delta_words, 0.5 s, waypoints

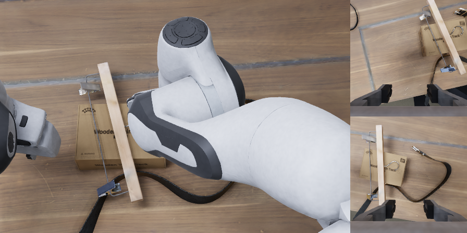R 15 930 485, 0 100 -1, 97 0 23, 46. L -311 935 418, 0 100 0, 99 0 -15, 58. Camera 1149, 0 88 47, 100 0 0

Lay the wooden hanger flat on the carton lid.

R left 1 down 1 away 3 tipaway 0 open 1 L right 0 ccw 1 open 2
